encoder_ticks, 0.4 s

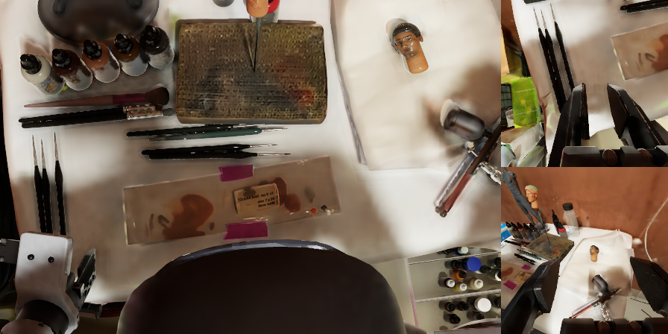R joints 15 -16 -70 -38 22 49 80, 170 -281 198, 88 39 -28, 38 -92 -8, 80. L joints 55 51 13 -48 -43 28 7, 125 208 39, 62 -15 -77, -23 -97 0, 23. Camera 92 11 719, 16 -2 -99, -11 -99 0
2220,1860,1252,1620,2300,2608,2964,80,2676,2633,2192,1504,1556,2369,2123,23

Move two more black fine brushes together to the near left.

2220,1860,1252,1620,2300,2608,2964,80,2243,2901,1991,1578,1566,2458,1883,23
